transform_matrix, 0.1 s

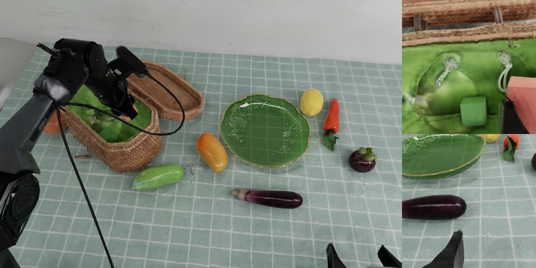R 168 -279 117, 92 10 -38, 7 -99 -9, 99. L 439 232 166, 30 -7 -95, -63 -76 -15, 32. Camera -14 3 739, 56 6 -82, 10 -99 0
right matrix: 0.385 0.073 0.920 0.168 -0.059 -0.993 0.103 -0.279 0.921 -0.094 -0.378 0.117; gripper: 0.099
left matrix: 0.717 -0.628 0.304 0.439 -0.641 -0.765 -0.068 0.232 0.275 -0.146 -0.950 0.166; gripper: 0.032

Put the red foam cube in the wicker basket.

left matrix: 0.815 -0.540 0.211 0.434 -0.544 -0.838 -0.042 0.258 0.199 -0.081 -0.977 0.127; gripper: 0.000
